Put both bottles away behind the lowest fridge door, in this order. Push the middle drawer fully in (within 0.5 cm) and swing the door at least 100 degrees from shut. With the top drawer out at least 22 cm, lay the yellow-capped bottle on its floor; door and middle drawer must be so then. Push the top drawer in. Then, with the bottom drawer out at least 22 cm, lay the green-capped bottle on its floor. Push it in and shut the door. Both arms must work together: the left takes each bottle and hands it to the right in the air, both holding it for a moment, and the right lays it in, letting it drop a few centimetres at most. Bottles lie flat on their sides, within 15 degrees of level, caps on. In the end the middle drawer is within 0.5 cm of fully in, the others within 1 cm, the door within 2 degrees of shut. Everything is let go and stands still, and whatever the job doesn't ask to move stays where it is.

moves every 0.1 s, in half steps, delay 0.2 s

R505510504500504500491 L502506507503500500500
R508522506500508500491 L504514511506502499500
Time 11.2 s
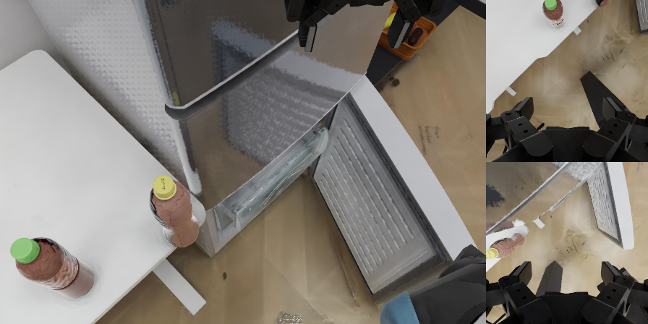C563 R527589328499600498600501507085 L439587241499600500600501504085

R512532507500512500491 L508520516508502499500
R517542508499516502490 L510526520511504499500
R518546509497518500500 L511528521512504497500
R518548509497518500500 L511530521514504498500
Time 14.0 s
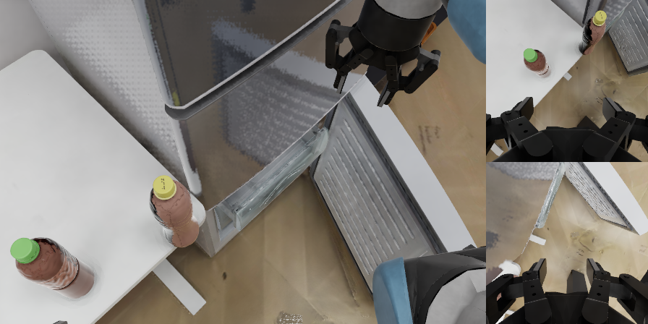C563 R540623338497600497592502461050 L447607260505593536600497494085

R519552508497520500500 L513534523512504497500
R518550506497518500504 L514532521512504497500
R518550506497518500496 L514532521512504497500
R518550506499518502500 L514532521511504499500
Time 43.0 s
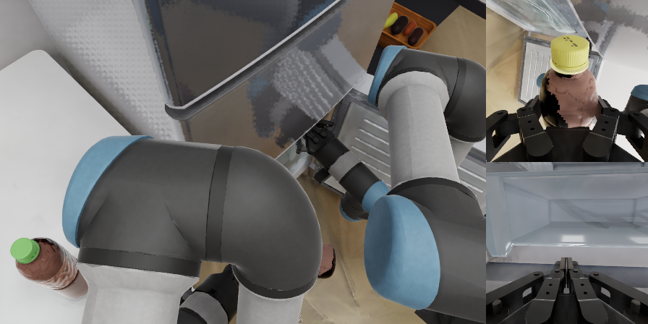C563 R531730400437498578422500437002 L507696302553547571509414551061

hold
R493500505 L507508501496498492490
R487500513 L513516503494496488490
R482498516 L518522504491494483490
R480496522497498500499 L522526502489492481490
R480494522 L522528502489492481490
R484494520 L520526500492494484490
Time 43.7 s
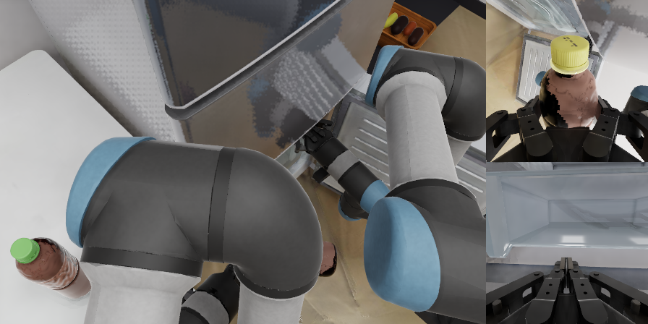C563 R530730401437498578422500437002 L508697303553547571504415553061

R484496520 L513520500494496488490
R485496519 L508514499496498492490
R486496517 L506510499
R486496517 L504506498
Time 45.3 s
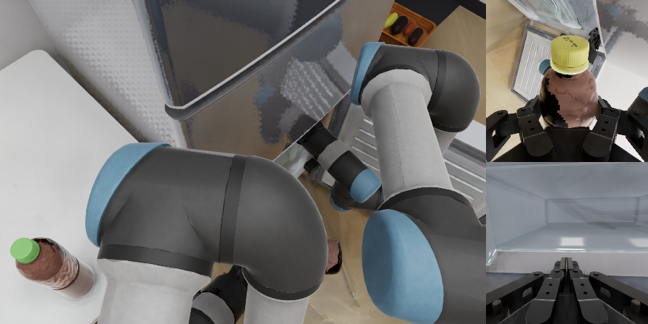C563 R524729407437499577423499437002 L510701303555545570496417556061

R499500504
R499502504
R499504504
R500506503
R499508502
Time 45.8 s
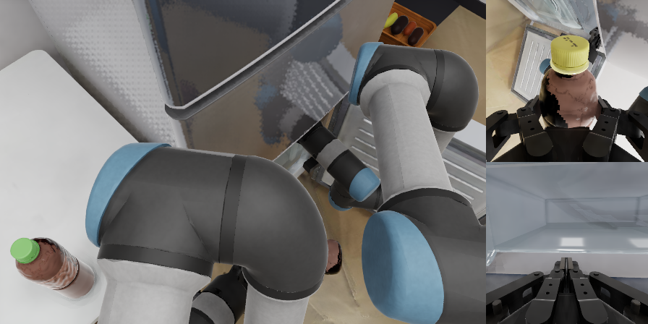C563 R524729407437499577423499437002 L510701303555545570496418556061

R500510500
R498508499
R498508499
R498508499
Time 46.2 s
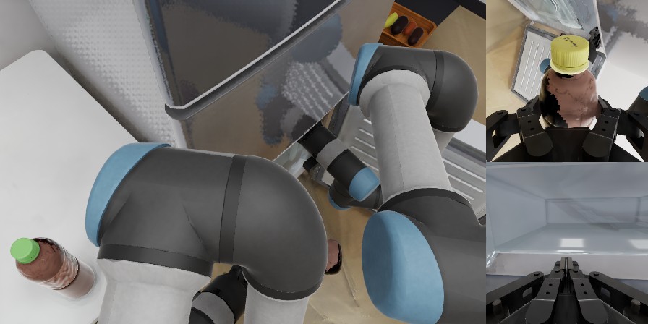C563 R524729408437499577423500437002 L510701303555545570496418556061

R498508499
R500508497
R500506497
R501504498
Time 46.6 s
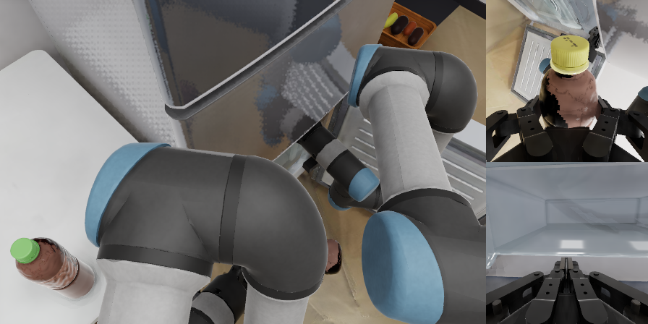C563 R524730408437499577423500437002 L510701303555545570496418556061

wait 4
R501504498
R501506498
R502506497
R504506495
R505506494
R506506492
R510506487
R516506482497502500499
R523506475496502499499
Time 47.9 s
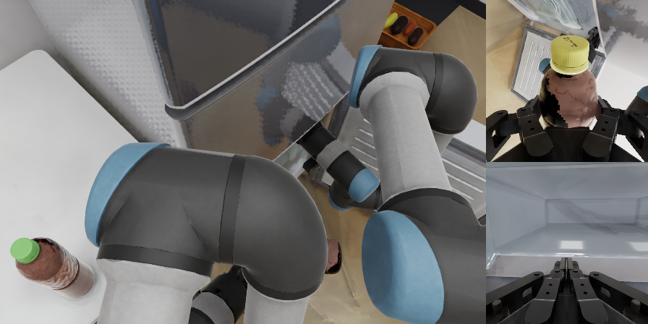C563 R524730408437498577423500437002 L510701303555545570496417556061

R529506469494504498499
R533506465494504498499
R534506463492504497499
R535506462492504497499
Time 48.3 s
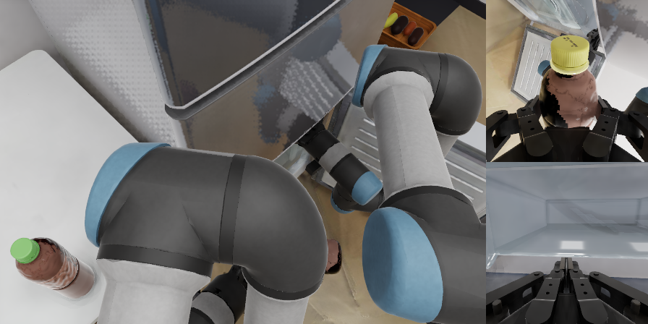C563 R526730405437499578422500437002 L510701303555545570496418556061

R537506460492504497499
R537506460492504497499
R535506462494504498499
R535506462494504498499
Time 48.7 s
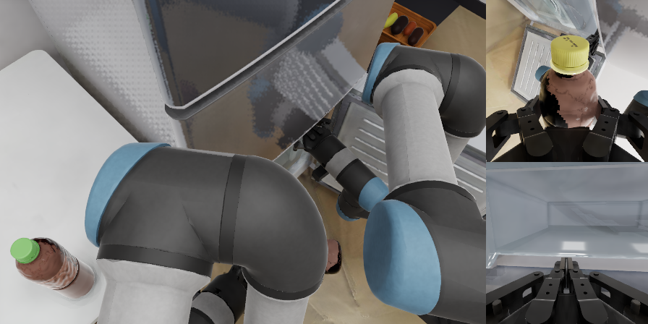C563 R530730401438501579421501438002 L510701303555545570496418556061

R535504462494504498499
R534504463494504498499
R533504465493504499499
R529504467493504499499
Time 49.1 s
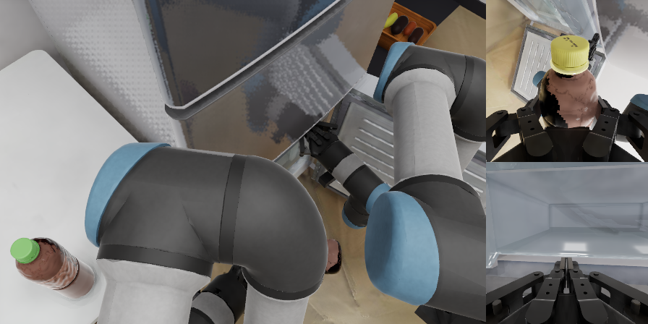C563 R534730397439503579421501439002 L510701303555545570496418556061

R526504470494504498499
R524504473496504499499
R521504476
R520504478496502499499
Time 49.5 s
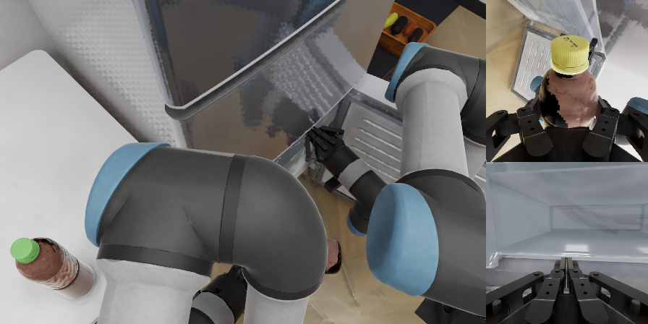C563 R538730394440505580420500440002 L510701303555545570496418556061

R519504479
R518504481
R515504481
R514504483496502499499
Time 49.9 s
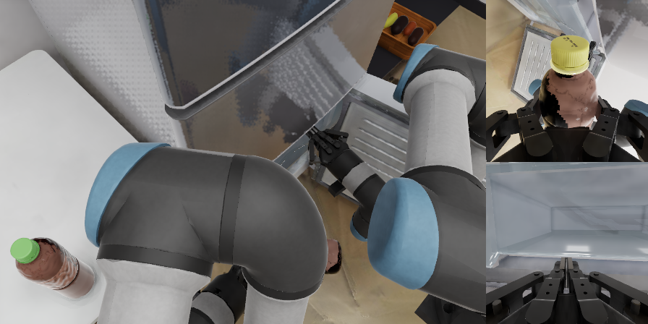C563 R540730391441506581419501441002 L510701303555545570496418556061

R511504486
R511504486
R509504489
R509504489
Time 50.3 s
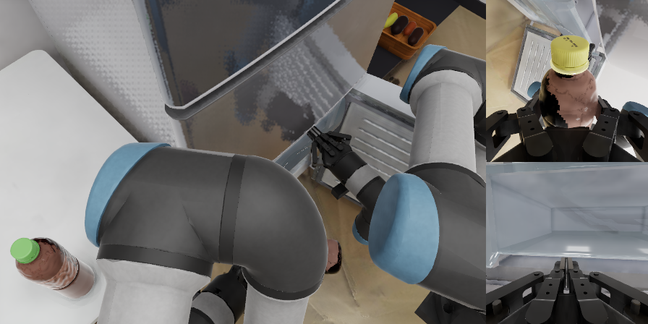C563 R541730390441507581419501441002 L510701303555545570496418556061

R507504491
R507504491
R507504491
R507504491
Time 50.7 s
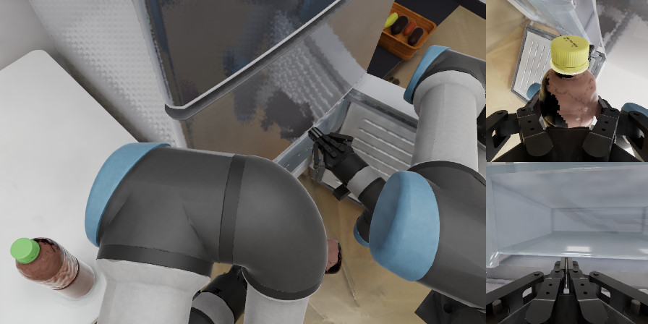C563 R542730389442508581419501441002 L510701303555545570496417556061

R507504491497502500499
R507504491
R507504491
R507504491
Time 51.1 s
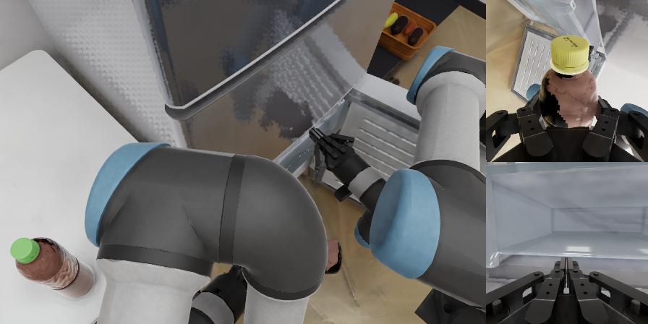C563 R543730388442508581419501441002 L510701303555545570496417556061

R507504491
R507504491
R506504492496502502499
R505504494
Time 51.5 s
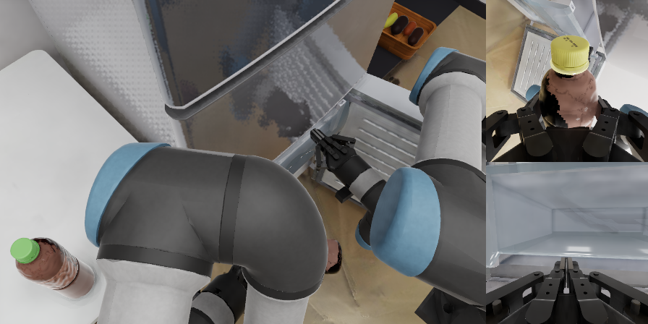C563 R544730387442508581419501442002 L510701303555545570496417556061

R504504495
R502504494
R501504496
R501504496
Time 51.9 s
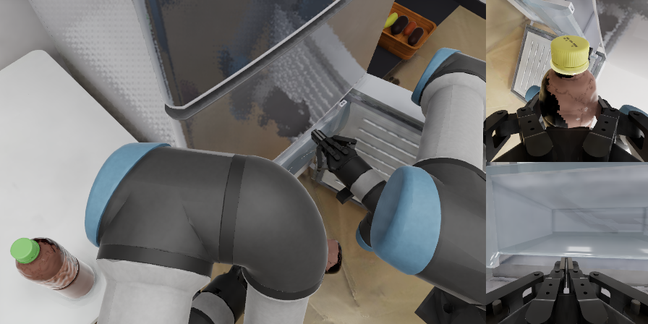C563 R544730387442508581419500442002 L510701303555545570496417556061

R501504496
R501504496
R501504496
R500500497494502498499
R498496499489502494499
R495490503481500488499
R491484508474498482499
R485484516469494478499
R477486523467490477499
R473492527466486476499
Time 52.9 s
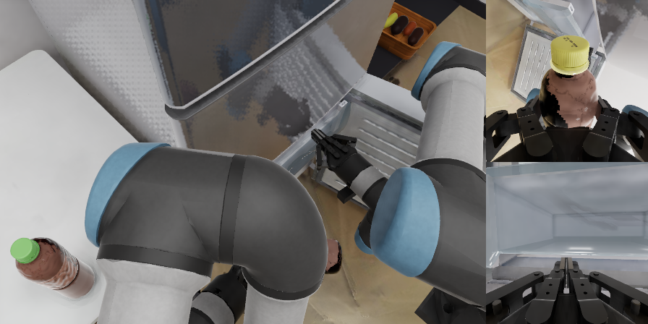C563 R544729387443516581418500442002 L510701303555545570496417556061

R469496529466484476499
R469506529470482476499
R471514528472480478499
R477520523475482477499
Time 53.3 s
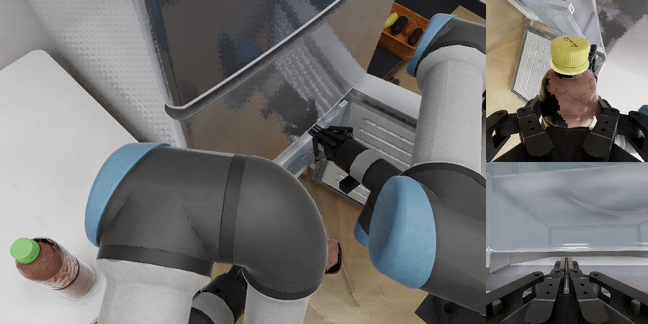C563 R541728391442535573422500438002 L510701303555545570496417556061

R481524518475482477499
R496520502473486476499
R510516487471490475499
R521510476470494474499
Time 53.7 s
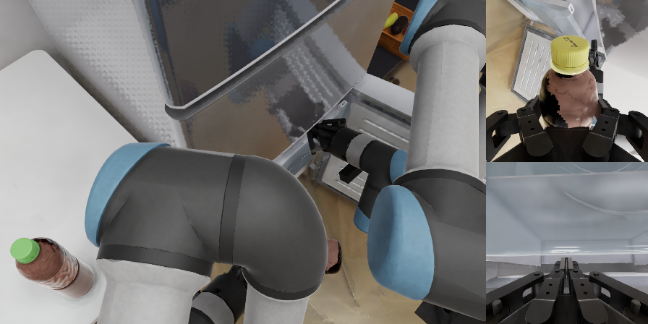C563 R538730393440546566426500433002 L510701303555545570496417556061

R528506468471498472499
R533504465471498472499
R534504463471500472499
R535502462473500473499
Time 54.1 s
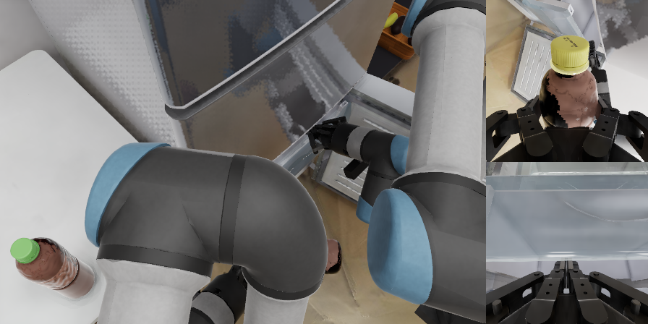C563 R540732391444560558428499431002 L510701303555545570496417556061

R537502460476500476499
R537502460476500479499
R535502462479500481499
R535502462481500482499
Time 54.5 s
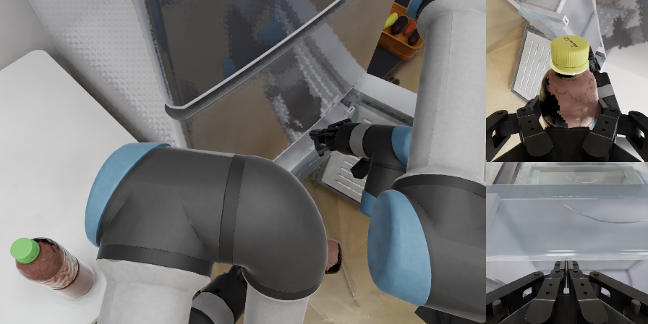C563 R544732387452572550428500431002 L510701303555545570496417556061

R535502462484500485499
R538502461486500486499
R538502461487500487499
R538502461486500489499
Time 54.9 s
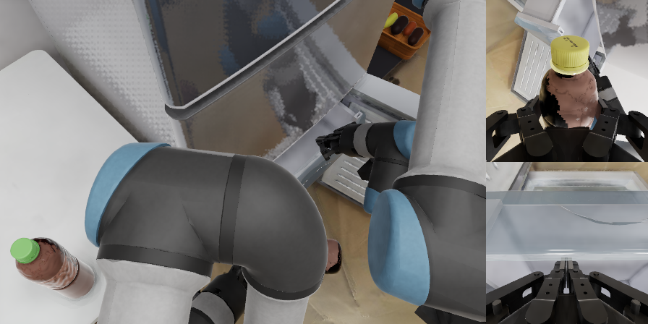C563 R548733383457579544428500430002 L510701303555545570496417556061

R538500461486502489499
R538502461486502489499
R538500461486502489499
R537500463489502489499
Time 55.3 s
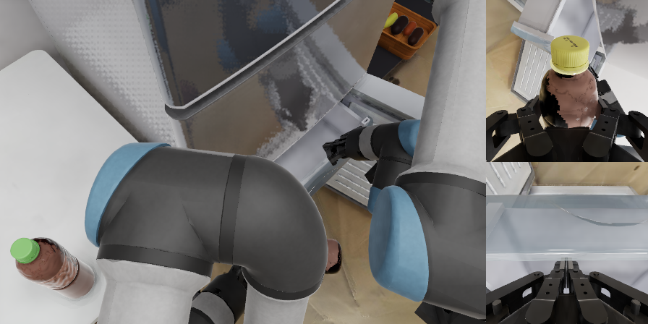C563 R552733378461583540428500430002 L510701303555545570496417556061

R538500461489500489499
R538500461489500489499
R537500463487500490499
R536500464487500490499
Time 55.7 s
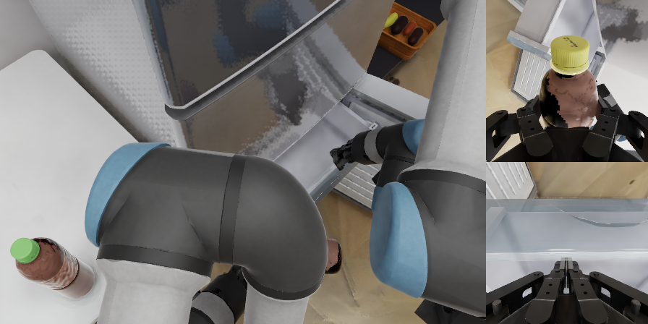C563 R557733374465587536428500430002 L510701303555545570496417556061

R534500466487502490499
R527500473491502493499
R519500482494502495499
R500484467
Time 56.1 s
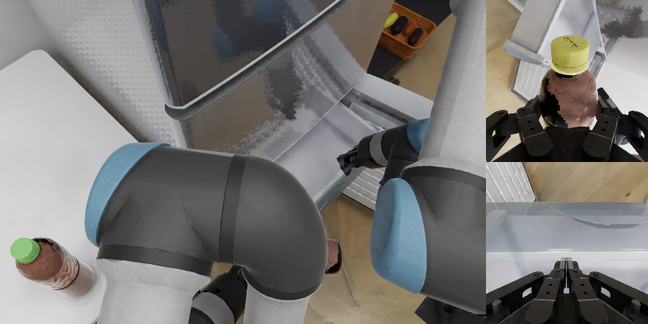C563 R561733370469590531428500430002 L510701303555545570496417556061

R484466449
R467450428489494504514
R455436411478486508512
R449432404467478512528
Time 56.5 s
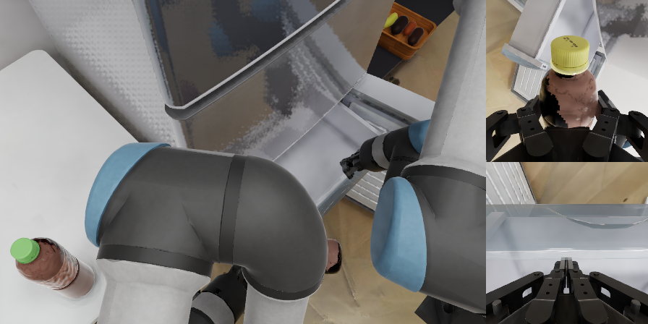C563 R561731365470591530428499430002 L510701303555545570496417556061

R446428401459472516528
R446428401454470517532
R446428401452468518532
R446428401450466519535
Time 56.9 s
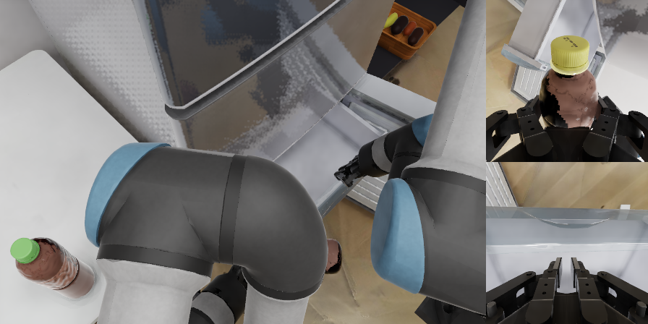C563 R555724354464592514435486425026 L510701303555545570496417556061

R447428399450466519532
R447428399448466520530
R447426399448466520526
R447426399448466520516
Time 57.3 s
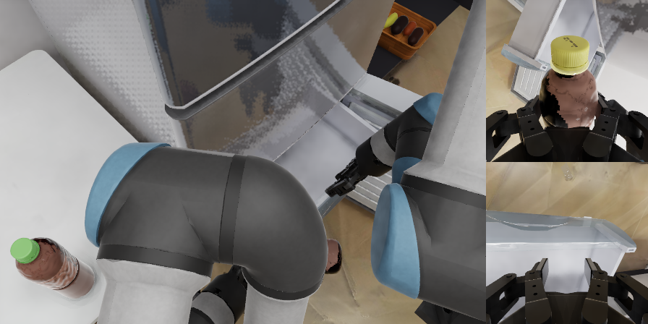C563 R548716343456589489448465422058 L510701303555545570496417556061

R447426402450466519514
R447426405450466519507
R449426406450466519507
R451426408450466519507
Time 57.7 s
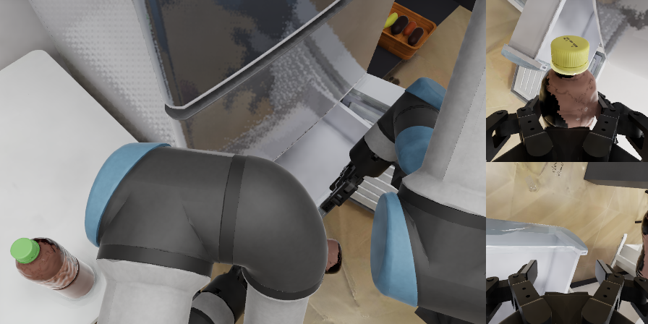C563 R542707330453580464463444426074 L510701303555545570496417556061

R451426408450466519507
R451426408450466519507
R452426409450466519507
R463442430462474516500
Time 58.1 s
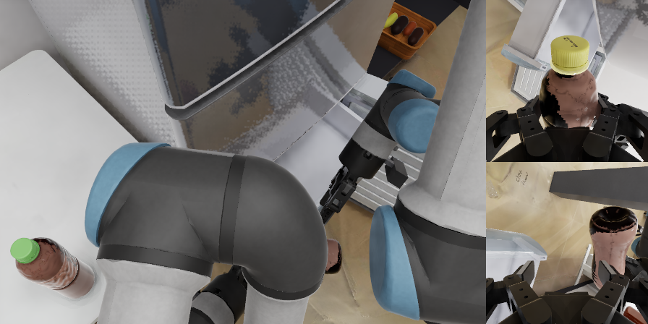C563 R537700320453568444476429434080 L510701303555545570496417556061

R475460455474482510500
R486476476485490506500
R493488489493496502500
R497494498
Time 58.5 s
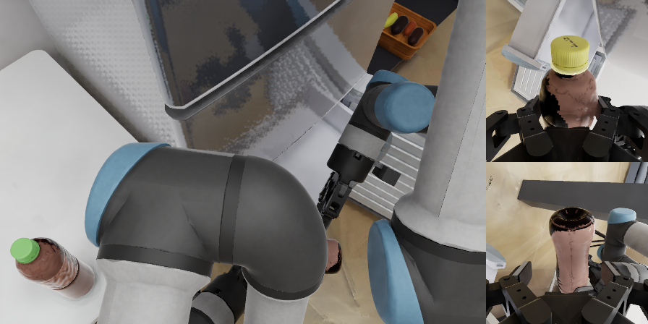C563 R532693311457554428488417445085 L510701303555545570496417556061

R497496500
hold
hold
hold
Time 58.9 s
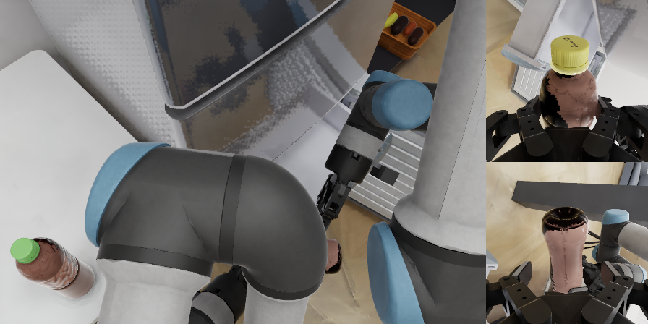C563 R531692310457552426489416447085 L510701303555545570496417556061

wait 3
R496508492
R492514484
R489518476
R485520470
R487518472
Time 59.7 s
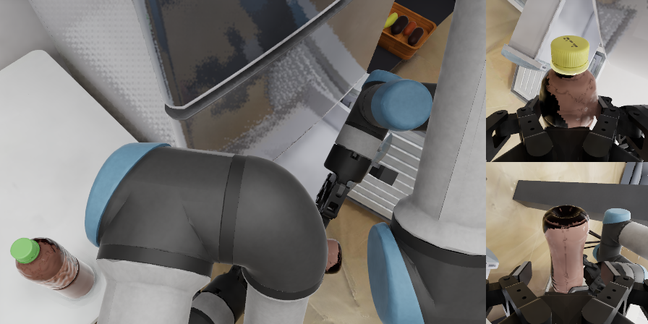C563 R531692310457553427489416446085 L510701303555545570496417556061

R487516472
R487516472499498502500
R488516473
R488516473
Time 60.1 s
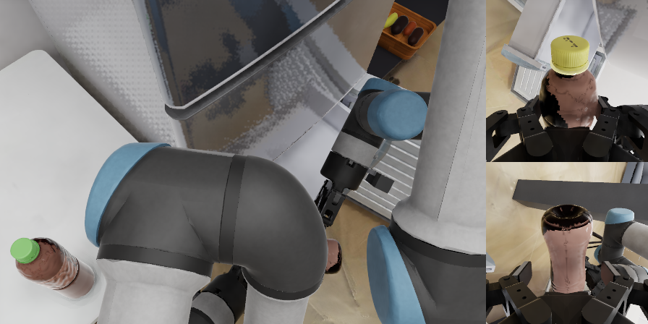C563 R529694307457553427489417446085 L510701303555545570496417556061

R488514473
R489514476
R490512477
R490512477
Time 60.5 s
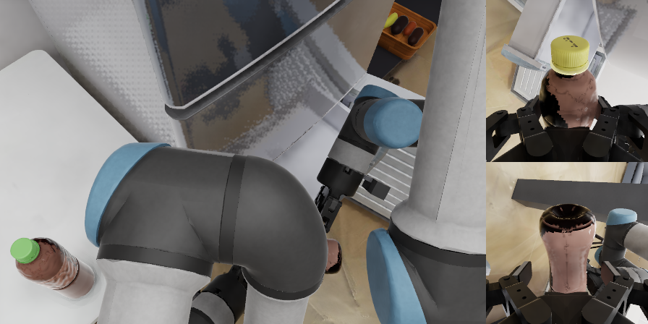C563 R528696305457553427490417446085 L510701303555545570496417556061

R492510478
R492508481
R494508482
R494508482
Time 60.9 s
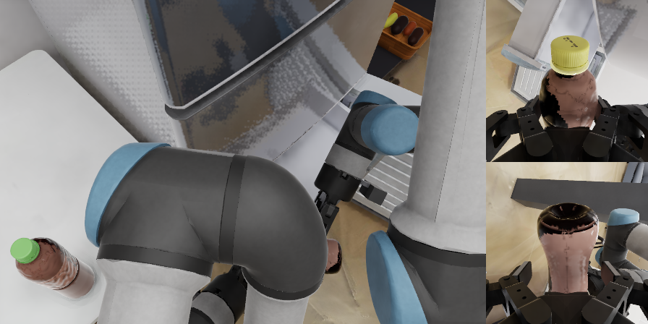C563 R527698303457553427490417446085 L510701303555545570496417556061

R495506483
R495506483
R496504486
R496504486
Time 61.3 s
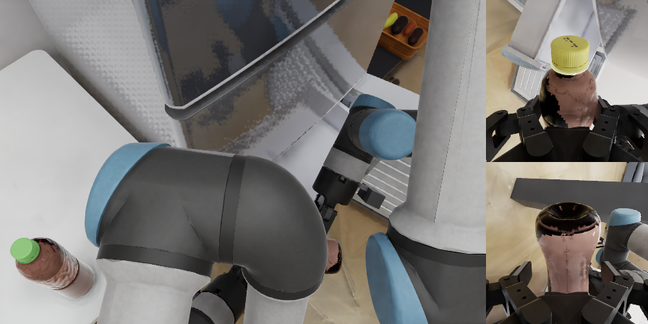C563 R526698302457553427490417446085 L510701303555545570496417556061

R497504488
R497504488
R497504488
R496504486
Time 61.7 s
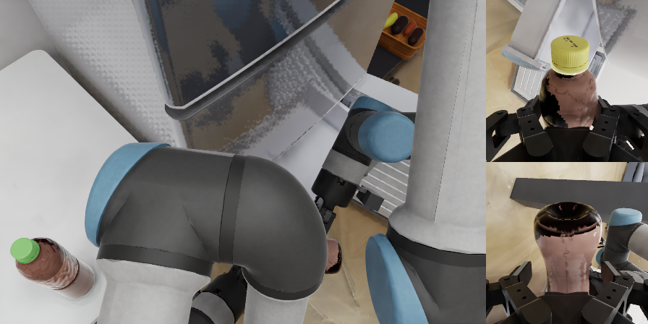C563 R525699301457553427490417446085 L510701303555545570496417556061

R496504486
R496504486
R496504486
R496504486
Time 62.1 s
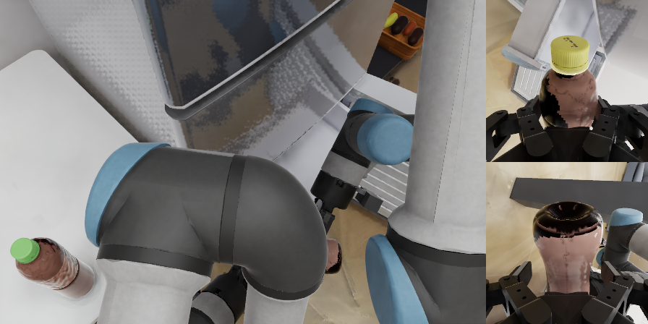C563 R525699300457553427490417446085 L510701303555545570496417556061

R497504488
R499502489497500500460
R499502492497500500460
R499502492497500500460
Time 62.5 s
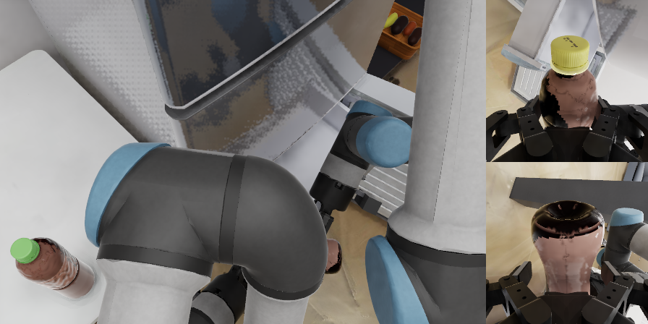C563 R524700300457553427490417446085 L510701303555545570496417556061

R499502492
R501500493500500500460
R499500494500500500460
R501500496500500500460
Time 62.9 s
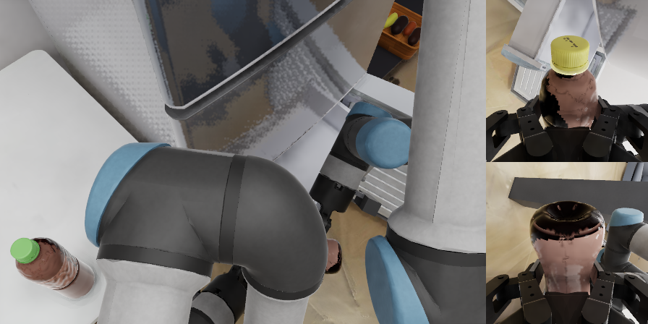C563 R524700299457552426490416446055 L510701303555545570496418556061

R500500497500500500460
R500500497500500500460
hold
hold
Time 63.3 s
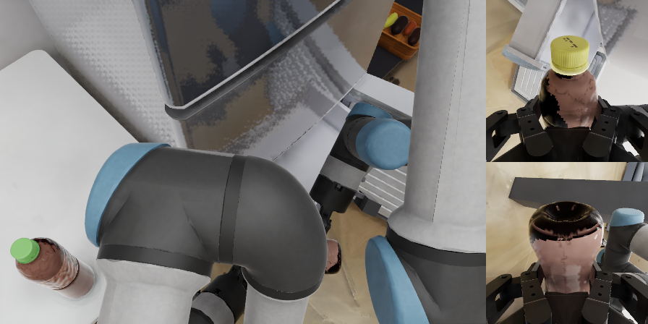C563 R524700299457553427490416446053 L510701303555545570496418557061

hold
L500496500500500500524
L500496500500500500524
L500496500500500500524
L502496501500500500524
L486480482502500501518
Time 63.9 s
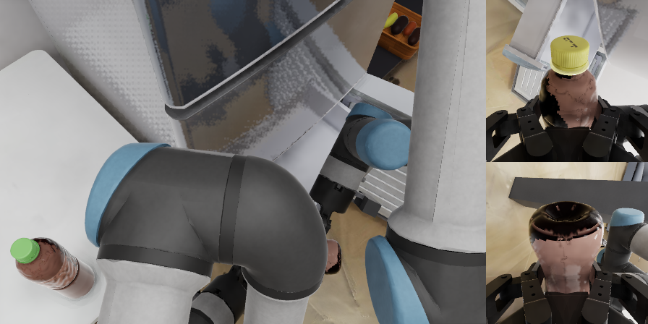C563 R524700299457553427490416446053 L510701303555546570496418557067

L471464462
L447438441502502507500
L427416425506504512500
L411394425510506526500
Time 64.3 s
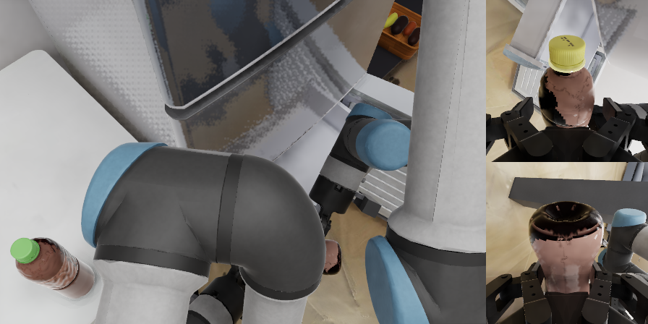C563 R524700299457553426490416446053 L508698300555546570496418556085

L402380430513510538500
L397370437517512546500
L395366443518514552500
L394364444519514556500
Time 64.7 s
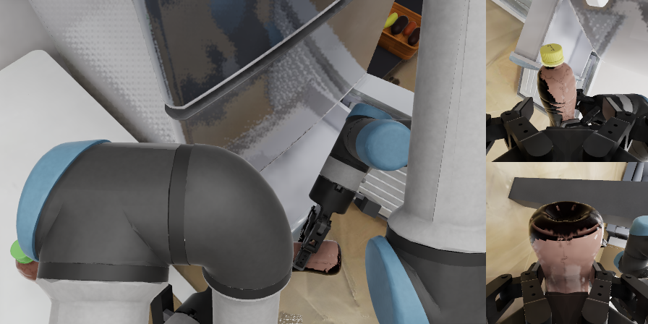C563 R524700298457553426490416446053 L499688293552548570505416554085

L394364444518514558500
L394364444520514559500
L394364444520514559500
L394364444520514559500
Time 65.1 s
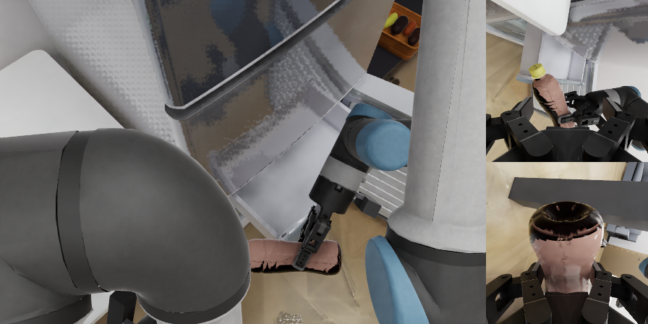C563 R524700298457553426490416446053 L487671287545553572527415546085

L394364444519514560500
L394364444517514559500
L395364443517514559500
L419398454514512544500
